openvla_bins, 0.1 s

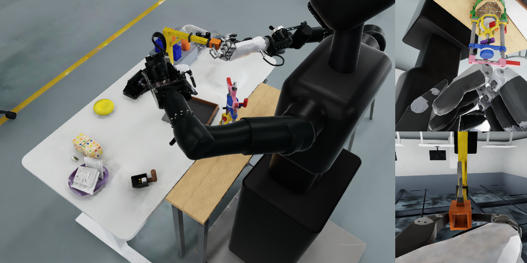R 60 -311 1165, -91 -32 28, -42 71 -57, 25, tips -15 121 192, -16 173 200, -26 128 150, -48 134 143, -69 139 137. L -8 -142 1113, 75 43 51, -10 -69 72, 35, tips 58 127 192, 60 185 201, 60 135 146, 80 139 136, 101 145 128. Camera 1143, 0 -62 -78

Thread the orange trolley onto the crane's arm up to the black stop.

127 126 127 129 128 129 0 128 128 128 128 128 128 128 128 128 128 128 128 128 128 128 128 128 128 128 128 128 107 128 128 128 128 128 128 128 128 128 128 128 128 128 128 128
